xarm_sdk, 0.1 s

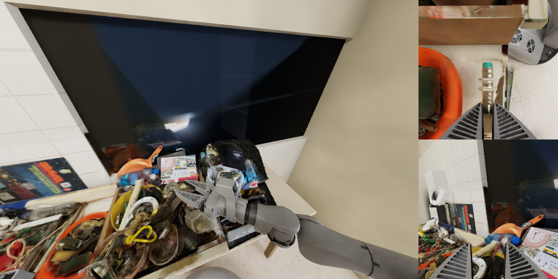R 360 126 313, 43 90 -8, 89 -43 -10, 47. L 111 546 79, 6 -16 -99, -94 -34 0, 13. Base. Camera 51 24 711, 86 0 -50, 0 -100 0
right.set_servo_cartesian([360.2, 126.2, 313.2, -127.1, -82.5, 11.4])
right.set_gripper_position(334)
left.set_servo_cartesian([110.9, 545.7, 79.0, -179.7, -9.8, -70.3])
left.set_gripper_position(94)
base.move(0.0, 0.0, 0.0)

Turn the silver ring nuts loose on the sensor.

right.set_servo_cartesian([360.4, 126.1, 313.2, -127.8, -82.5, 12.1])
right.set_gripper_position(346)
left.set_servo_cartesian([117.3, 547.5, 81.2, -178.1, -10.1, -70.5])
left.set_gripper_position(0)
